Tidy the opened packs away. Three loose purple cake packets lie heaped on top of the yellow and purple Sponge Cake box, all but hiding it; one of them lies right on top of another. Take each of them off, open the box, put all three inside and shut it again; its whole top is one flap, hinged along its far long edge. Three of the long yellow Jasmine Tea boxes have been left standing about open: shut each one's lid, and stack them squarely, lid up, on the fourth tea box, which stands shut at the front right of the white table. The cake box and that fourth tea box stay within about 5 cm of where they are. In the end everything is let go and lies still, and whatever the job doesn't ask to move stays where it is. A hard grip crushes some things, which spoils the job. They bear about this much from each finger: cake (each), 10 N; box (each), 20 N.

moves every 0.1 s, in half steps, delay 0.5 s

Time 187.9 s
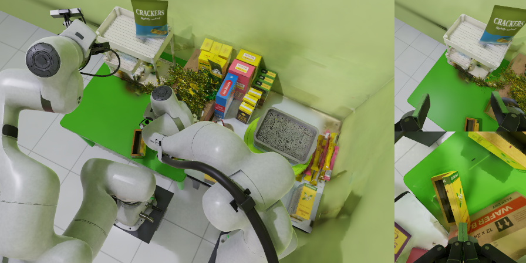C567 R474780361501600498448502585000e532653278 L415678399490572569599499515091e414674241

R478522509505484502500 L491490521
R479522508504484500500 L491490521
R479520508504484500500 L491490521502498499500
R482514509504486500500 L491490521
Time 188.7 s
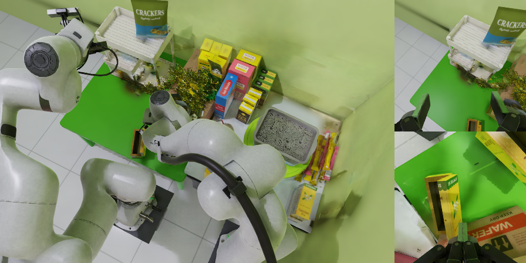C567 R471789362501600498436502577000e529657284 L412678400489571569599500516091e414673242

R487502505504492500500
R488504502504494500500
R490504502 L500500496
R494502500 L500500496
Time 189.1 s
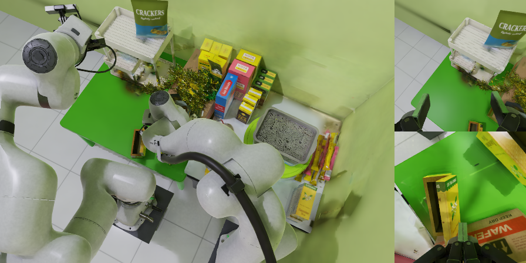C567 R471789363501600498435502576000e528657284 L411677402488571569599501516091e414672243

L500500496
L500500496
L500500496
L500502496
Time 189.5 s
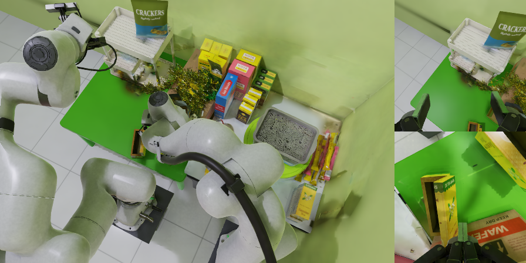C567 R470790363500600500433500574000e528657285 L411677403488571569599500517091e413671244

L501502497
L501504497
L501506497
L501506497
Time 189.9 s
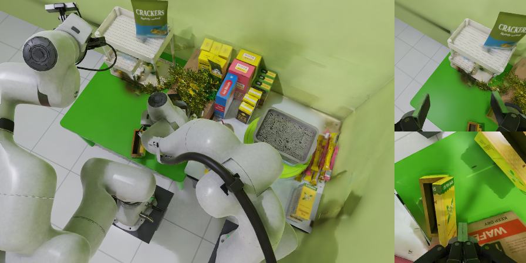C567 R469790363500600500432500573000e528658285 L411676403488571570599500517091e413671244

L501506497
R502504499507500506500 L501504497
R502510499512500510500
R503520497520500520500
R509528490528500528500
R515528484530500529500
R524522478528502528500
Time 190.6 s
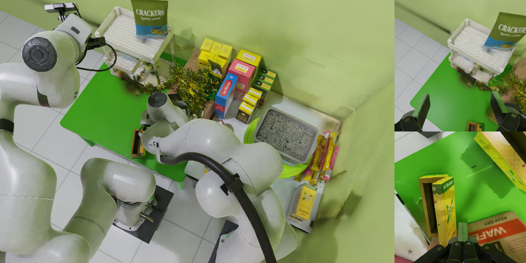C567 R469790364500600501432499574000e528658285 L411677402488571570599500517091e413672244

R534508466518502519500
R541494456509502512500
R544486453498500501500
R542480454493500492500
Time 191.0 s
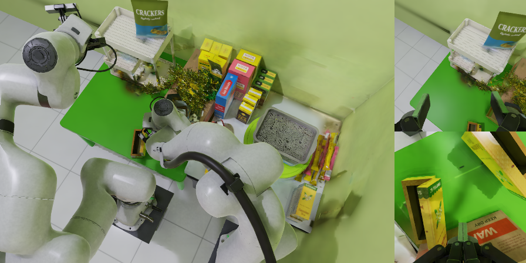C567 R466793366490599512433484572000e528658285 L412677402489571570599500517091e413672244

R539484457487500488500
R539490455481500484500
R539498455478502481500
R536502459476502477500
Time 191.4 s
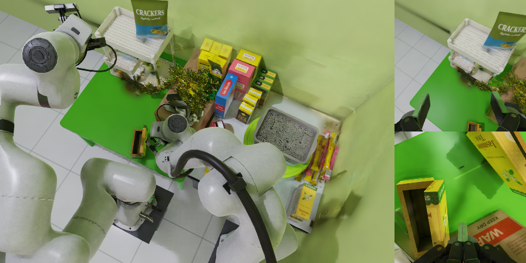C567 R470797363481596521435471571000e530657284 L412677402489571570599500517091e413672244

R531508464476502477500
R527512470477502479500
R523514476480504482500
R518518480484504487500
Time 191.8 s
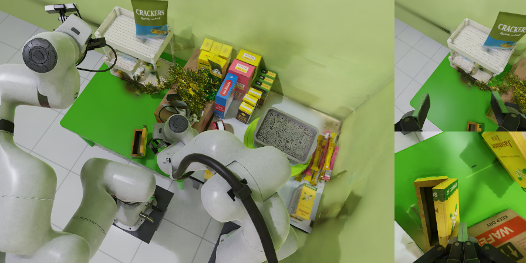C567 R473796359485597517434478572000e531655282 L412677402489571570599500517091e413672244

R515520484487506488500
R512522487490504491500
R510522488493504492500
R510522488493504494500
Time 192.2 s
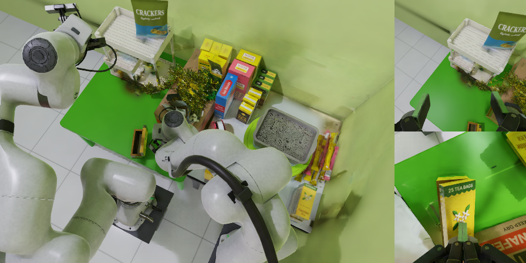C567 R477798355495600506431493572000e531655281 L412677402489571570599500517091e413672244

R508518488496506495500
R507512491497506497500
R506508493497506497500
R506508493497504497500
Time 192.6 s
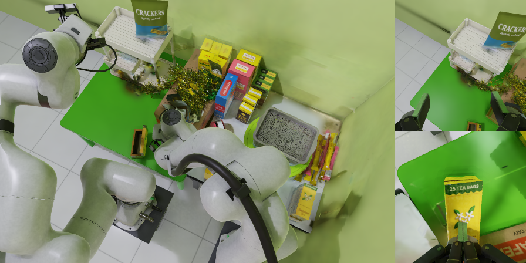C567 R479800353498600503431497572000e531656282 L412677402489571570599500517091e413672244

R506508493497504497500
R506508493497504497500
R506508493497504497500
R506508493
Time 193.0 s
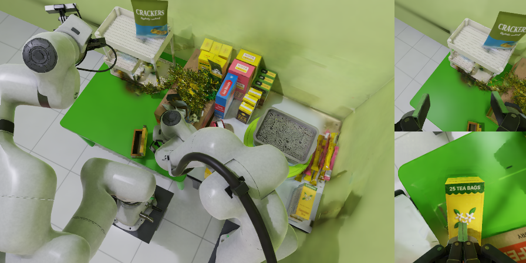C567 R479801353499600502431498573000e530656283 L411677402489571570599500517091e413672244

R506508493
R504508494
R504508494
R504508494
R504508494
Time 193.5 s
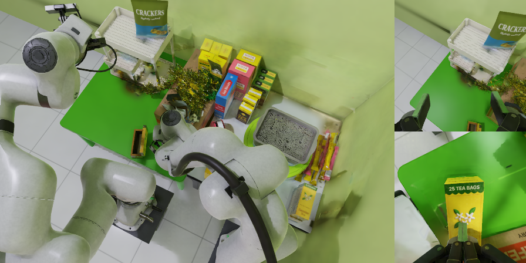C567 R479801353499600502432498574000e530656283 L411677402489571570599500517091e413672244

R504508494
R504508494
R504500494
R504492494
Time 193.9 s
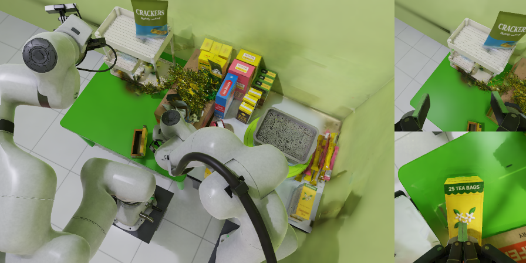C567 R479801353500600501433499574000e530656283 L411677402489571570599500517091e413672244

R502492495497500499540
R500492496498500501540
R499492498500500500540
R496494501500500500540
R491494505501500502540
R490492508501498504540
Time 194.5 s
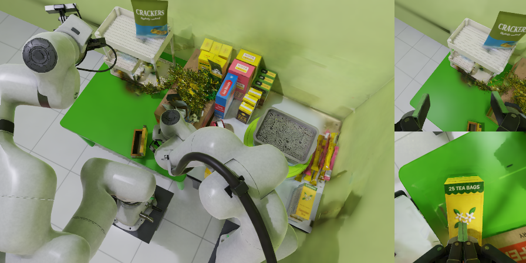C567 R480801353501600501433500574003e530656283 L411677402489571570599500517091e413672244

R487492511503498503540
R486490514503498503540
R486506514503498503536
R486522514504498505527
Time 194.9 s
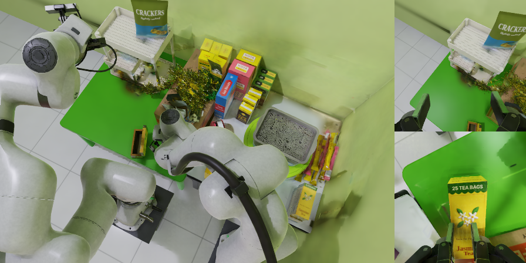C567 R480801352502600499433502574034e530656283 L411677402488571570599500517091e413672244

R486534514504500505518
R484540519507500506509
R483532522508500505500
R481522522509500507500
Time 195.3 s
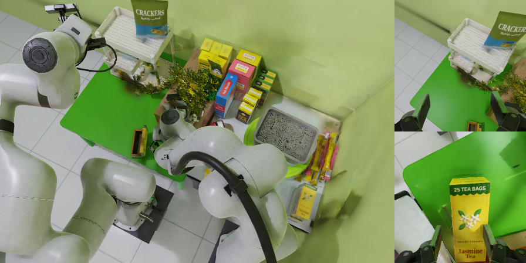C567 R480803351502600498433503574069e530657285 L411677402488571570599500517091e413672244

R479506523509500507500
R479492523509500507500
R479484523509500507463
R478480521509500507463
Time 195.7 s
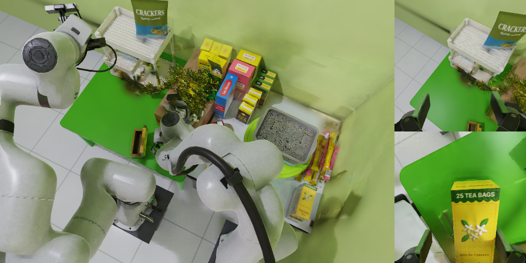C567 R481809350503600497433505574091e528660288 L411677402488571570599500517091e413672244

R480480520509500507465
R481482518509500507475
R486484514507500506484
R492486507505500502493
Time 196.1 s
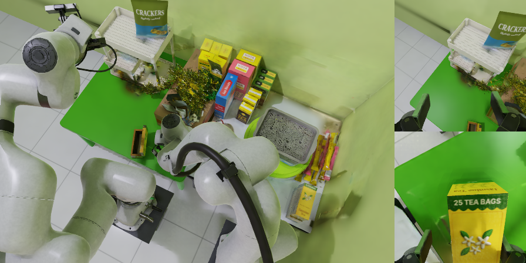C567 R481814351503600496433505574089e527662291 L411677402488571570599500517091e413672244

R496490501
R500490500
R502490499
R504492499
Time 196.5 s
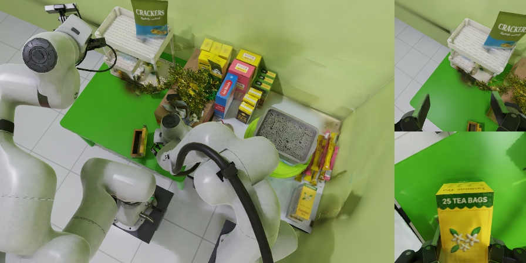C567 R479813353501600499433501574054e527662291 L411677402488571570599500517091e413672244

R506496498
R505500496
R506502493
R504502494
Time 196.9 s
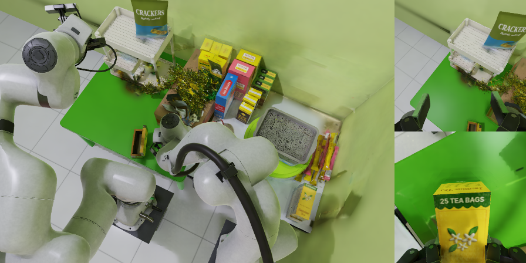C567 R478812353500600500433500574054e527662291 L411677402488571570599500517091e413672244

R502500495
R500480494
R496462491
R498440488
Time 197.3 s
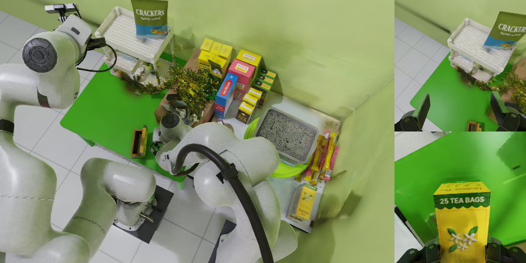C567 R478811354500600501433499574054e527661290 L411677402488571570599500517091e413672244

R497424482
R502396478
R506374476
R512356474
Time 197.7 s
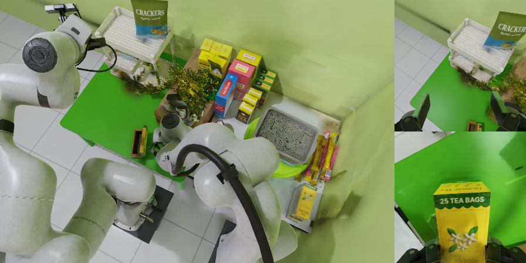C567 R478811353500600501433499574054e527661289 L411677402488571570599500517091e413672244

R516346475
R516358475494496502500
R517374476494494502500
R512420480494494502500
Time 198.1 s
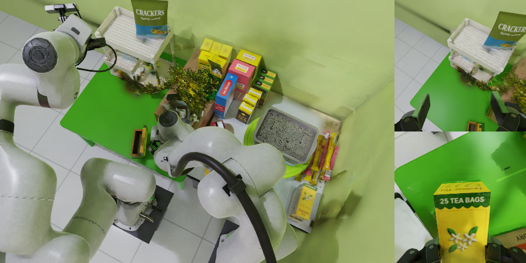C567 R477798353501600503433499574054e531655281 L411677402488571570599500517091e413672244

R507460485494494502500
R504490488493494503500
R501504491493494503500
R498506494493496503500
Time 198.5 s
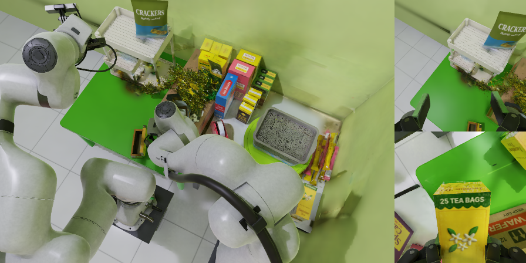C567 R479779351501600503434499575054e535649268 L411677402488571570599500517091e413672244

R496502495493496503500
R495500498493496503500
R496500501494496502500
R495498504
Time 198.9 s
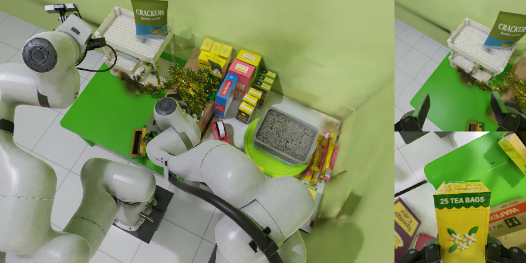C567 R480771349502600504434498575054e538647261 L411677402488571570599500517091e413672244

R494498507
R493498505
R493502505
R497502503
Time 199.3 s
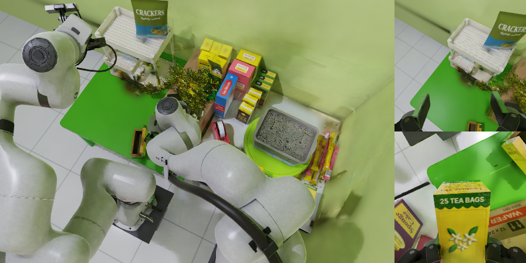C567 R480771348501600501433500574054e538647261 L411677402488571570599500517091e413672244

R499504503
hold
hold
hold
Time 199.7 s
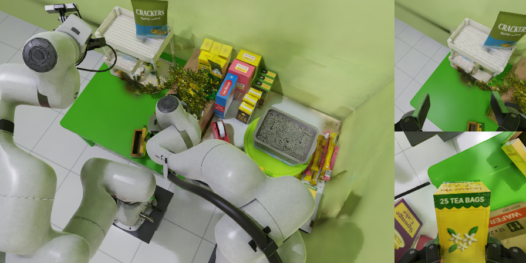C567 R480771348500600500432500574054e538647261 L411677402488571570599500517091e413672244

hold
hold
R511482496502508499500
R519466493502518499500
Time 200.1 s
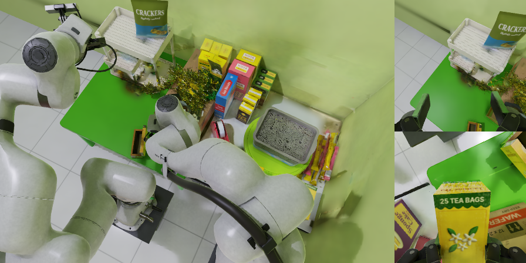C567 R480771349500600500432500573054e538647262 L411677402488571570599500517091e413672244

R537438486502532499500
R554414479502546499500
R573414472502552499500
R583422466504554499500
R573448466504544499500
R579472461504544499500
R586490456504544499500
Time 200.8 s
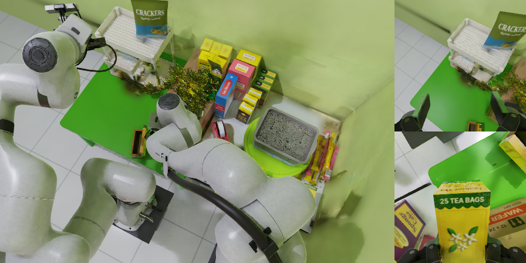C567 R483766349500600499440501580054e539647258 L411677402488571570599500517091e413672244

R583498460504542499500
R591500459504542499500
R595498457504546499500
R586498461504542499500
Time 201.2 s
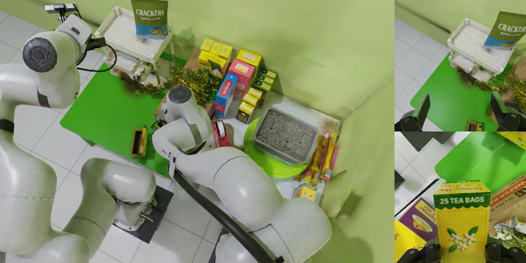C567 R492756346500600499459501591054e543645248 L411677402488571570599500517091e413672244

R589498459504544500500
R591498459504546500500
R583498460504542500500
R587498458504544499500
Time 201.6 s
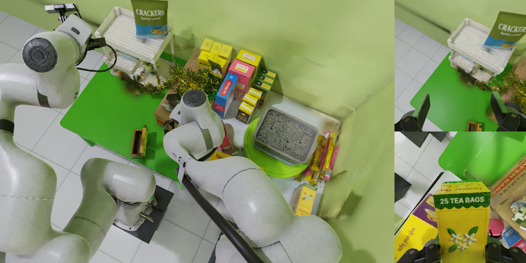C567 R503756343501600499475501597054e545645241 L411677402488571570599500517091e413672244

R588498456504548499500
R575498461504542499500
R579500459504544499500
R584500457504548499500
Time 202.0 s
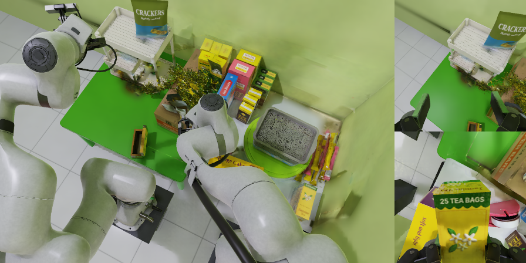C567 R517756339500600499497501600054e547646233 L411677402488571570599500517091e413672244

R569500463504540499500
R577500462504544499500
R582500458506550498500
R566502464505540496500
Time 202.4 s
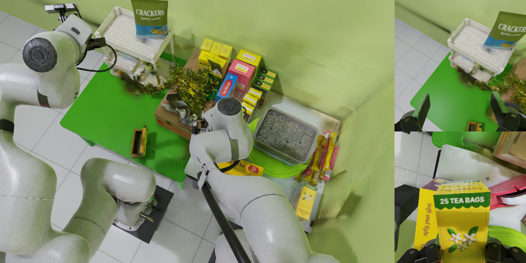C567 R527756336500600498514502599054e547647227 L411677402488571570599500517091e413672244

R571502462505542496500
R577502460503548497500
R588502456502556495500
R595502453502558495500
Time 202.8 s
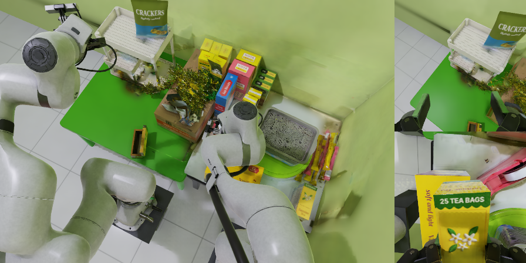C567 R537756332499600498534502594054e546649221 L411677402488571570599500517091e413672244

R595502453502560495500
R591502452502560495500
R588502451502560495500
R587502452502560493500
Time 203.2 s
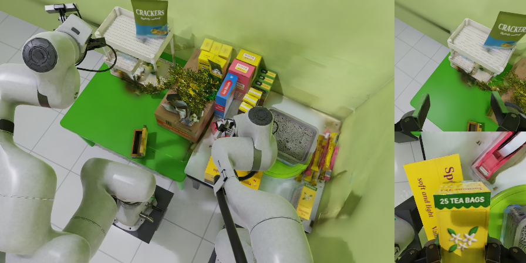C567 R548756328498600498556502583054e544651215 L411677402488571570599500517091e413672244

R586504450502562493500
R586506450502562493500
R587508448502562493500
R590510444502560495500
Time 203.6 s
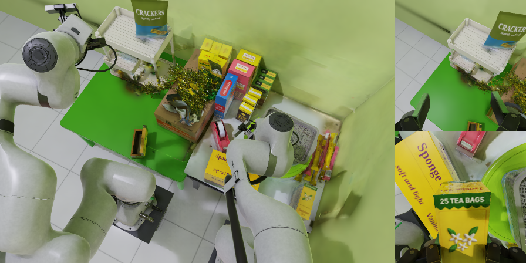C567 R561755323498600498577503564054e539653212 L411677402488571570599500517091e413672244

R589514440500560496500
R590516438500558496500
R565514452500544494500
R562518450500542494500
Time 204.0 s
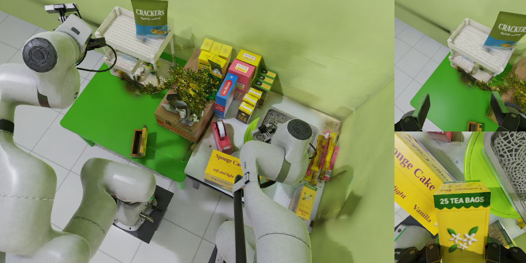C567 R573755318498600499592502539054e534654211 L411677402488571570599500517091e413672244

R566522449502544493500
R559522454502538493500
R566526449502540493500
R570530448503540492500
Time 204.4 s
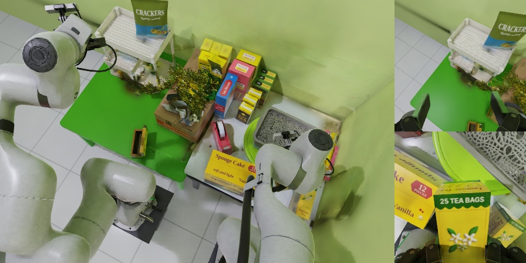C567 R584756311497600499599503516054e530655211 L411677402488571570599500517091e413672244

R562530455503536492500
R567534451502538493500
R570536448502540493500
R564534454500536494500
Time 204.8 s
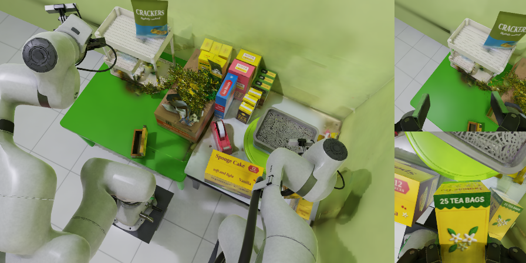C567 R593758304497600498600503495054e527655213 L411677402488571570599500517091e413672244

R560538456500534494500
R556540462500530494500
R544534470499524492500
R533538479500518494500
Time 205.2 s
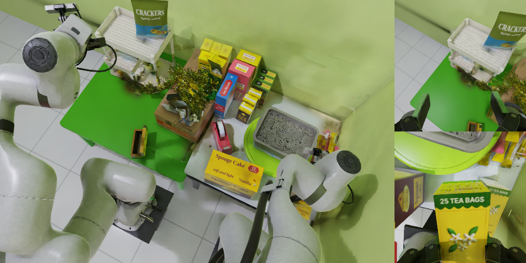C567 R602761296497600499597503477054e525654216 L411677402488571570599500517091e413672244

R525542486500514494500
R518546491500510494500
R512548493500506494500
R509542495500504494500
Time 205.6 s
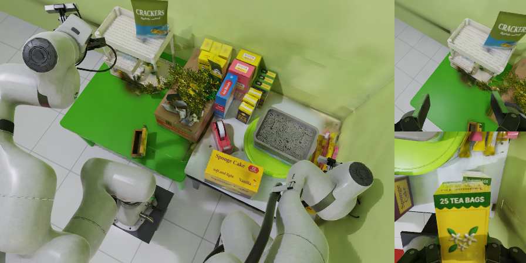C567 R609764291497600500594503465054e525653220 L411677402488571570599500517091e413672244

R507536495499504492500
R507532497499504492500
R507530497501504491500
R507530497502504493500
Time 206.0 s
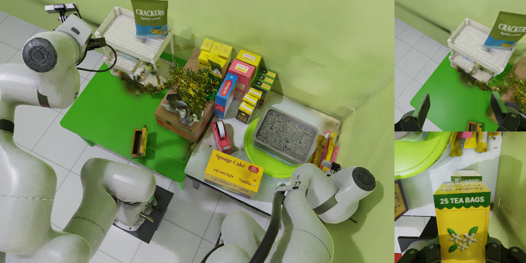C567 R612769289497600500591503460054e528651223 L411677402488571570599500517091e413672244

R505532496502504493500
R505528496500504494500
R505522496500502494500
R505518496500502494500
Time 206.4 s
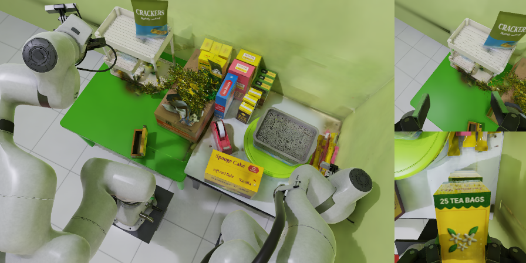C567 R612772289497600499591503459054e531650225 L411677402488571570599500517091e413672244

R506514498502502493500
R506512498502502493500
R506510498502502493500
R503510497500504494500
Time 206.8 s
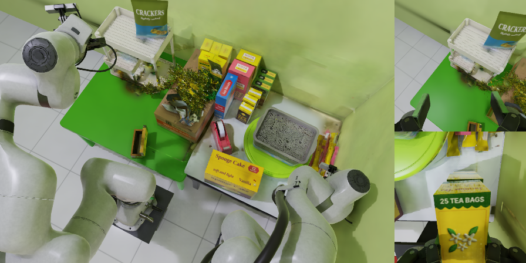C567 R612774289497600499591503459054e532649226 L411677402488571570599500517091e413672244

R499506498
R497506499
R496504500
R496504500
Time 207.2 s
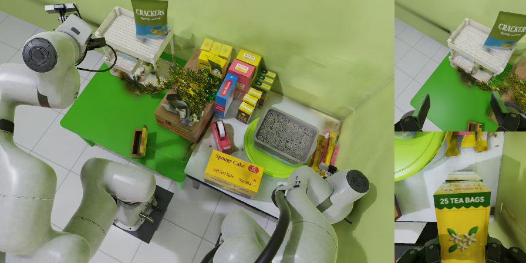C567 R613775289498600499591502459054e533649227 L411677402488571570599500517091e413672244

R496504500
R496504500
R496504500
R496504500
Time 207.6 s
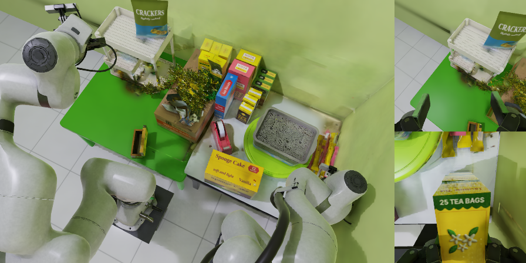C567 R614776289500600499591500458054e533649227 L411677402488571570599500517091e413672244

R496504500
R496504500
R496504500501498502526
R496504500501498502526
R496502500501498502524
R504494505502498499515
R509490507502498499506
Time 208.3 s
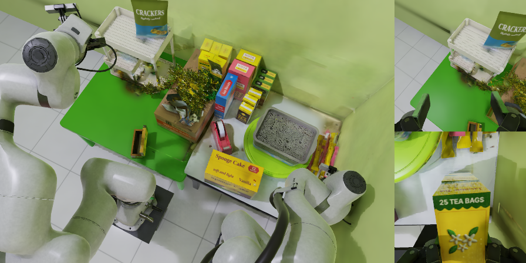C567 R614776289501600499590499457054e532649226 L411677402488571570599500517091e413672244

R508490505
R508490503
R506492504
R505492502
